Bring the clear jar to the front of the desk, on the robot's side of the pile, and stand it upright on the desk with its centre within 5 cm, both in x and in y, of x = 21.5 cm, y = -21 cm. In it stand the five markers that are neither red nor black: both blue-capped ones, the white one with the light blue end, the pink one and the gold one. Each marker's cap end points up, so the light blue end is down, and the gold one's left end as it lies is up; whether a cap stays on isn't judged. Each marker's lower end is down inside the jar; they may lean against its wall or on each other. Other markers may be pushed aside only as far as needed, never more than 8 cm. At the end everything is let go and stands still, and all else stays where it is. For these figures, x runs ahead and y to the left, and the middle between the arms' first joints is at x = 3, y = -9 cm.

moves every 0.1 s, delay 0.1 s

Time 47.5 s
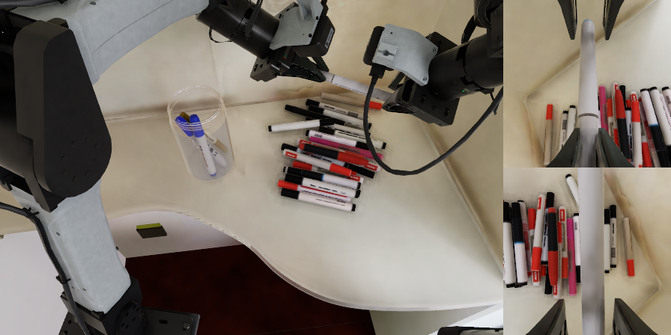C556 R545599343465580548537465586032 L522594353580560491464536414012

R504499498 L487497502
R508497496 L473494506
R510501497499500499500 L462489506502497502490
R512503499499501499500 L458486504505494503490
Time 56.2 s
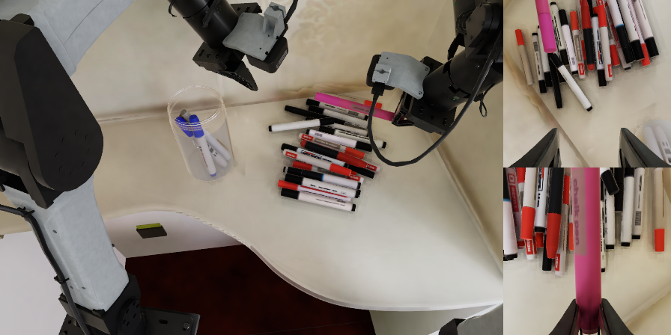C556 R553614347474590534536476590014 L500596356552585502448533421040

R495460483512498505490 L535488493486498473500
R496471487509499504490 L525491492487499479500
R493482492506499503490 L525491491487499481500
R492490494503499503490 L526491492489499481500
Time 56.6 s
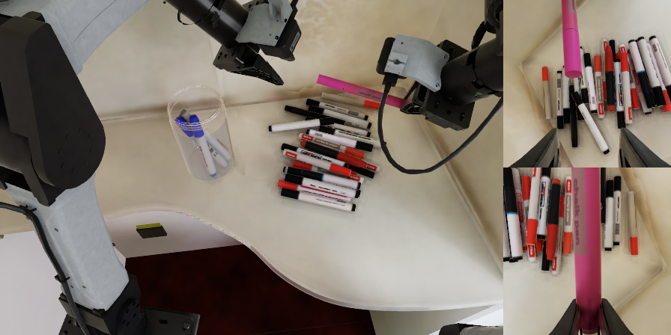C556 R552602343472585545536466587014 L509594356570572497457538418040

R492492496502499503490 L523492491489499484500
R492493497502500503490 L519495488490500489500
R491493497502500503490 L518495488493500493500
R490493498502500503490 L517496488494500495500
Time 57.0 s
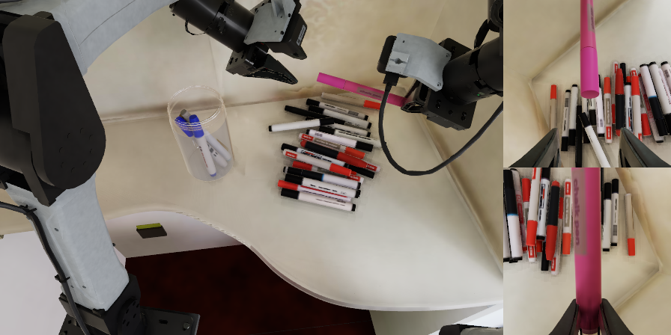C556 R552601342472584546535465587014 L514595356578562494463539416040

R491494498501500503490 L515496489495500496500
R492495498501500503490 L512495490496500496500
R493494499501501503490 L512494490496500497500
R492494499501501503490 L512494489497500497500
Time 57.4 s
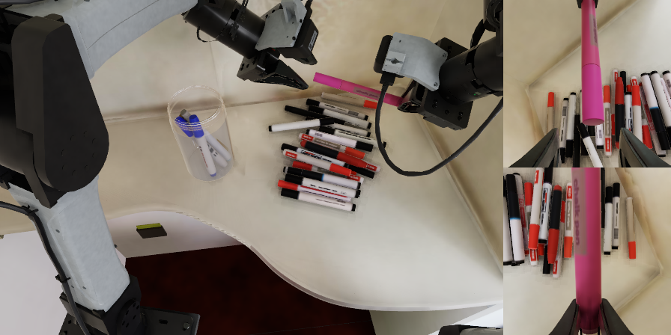C556 R551601342471584546535465587014 L517596355579561493463537415040

R493494500502501502490 L510493491497500497500
R494494500 L507492491497500498500
R496494500 L504490493498500498500
R496494500 L504490494
